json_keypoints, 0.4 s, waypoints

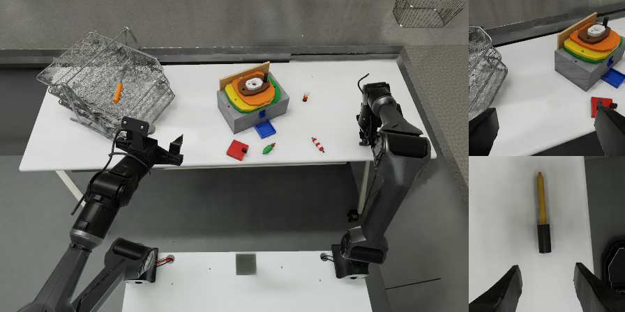R 390 -424 70, -2 -25 -97, -100 9 0, 43. L 252 207 293, 84 -27 -46, -32 -95 -2, 84. Camera -141 47 895, 49 -2 -87, -3 -100 1
{"right": {"points": [392.8, -394.3, 186.7, 421.4, -426.5, 70.3, 358.5, -421.0, 70.4]}, "left": {"points": [150.2, 239.0, 349.0, 235.2, 157.6, 292.2, 267.8, 255.8, 294.5]}}

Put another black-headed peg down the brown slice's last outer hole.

{"right": {"points": [394.3, -396.2, 185.4, 424.3, -431.9, 70.3, 360.4, -427.7, 70.1]}, "left": {"points": [151.0, 239.4, 350.8, 235.0, 158.0, 292.6, 268.0, 256.2, 295.0]}}
